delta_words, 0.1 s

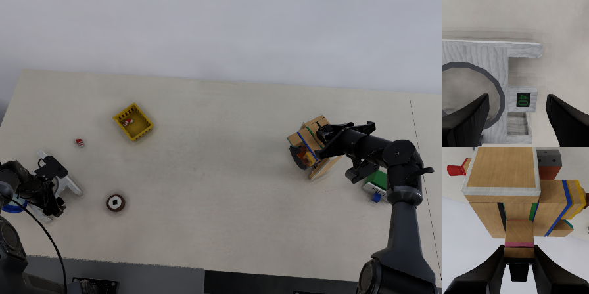R 278 732 348, -33 71 62, -88 0 -48, 31. L -486 910 214, 0 100 0, 73 0 -68, 66. Camera 966, 0 92 39, 100 0 0

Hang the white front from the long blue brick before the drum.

R right 0 tipaway 0 close 31 L right 3 down 6 near 1 tipaway 0 close 5
